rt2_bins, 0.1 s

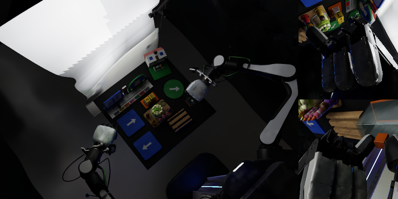R 347 -198 90, -41 4 -91, -5 -100 -2, 13, tips 41 91 65, 43 52 70, 23 74 5, 38 72 -9, 49 71 -26. L 440 271 160, -48 -39 -78, 63 -78 1, 18, tips 34 -95 73, 35 -49 74, 17 -76 7, 31 -76 -4, 42 -79 -24. Camera 215 248 1392, 21 -19 -96, -68 -74 0

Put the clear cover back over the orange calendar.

0 135 136 134 133 125 129 255 128 128 128 128 128 128 128 128 128 128 128 128 128 128 128 128 128 128 128 128 128 197 128 128 128 128 128 128 128 128 128 128 128 128 128 128 128
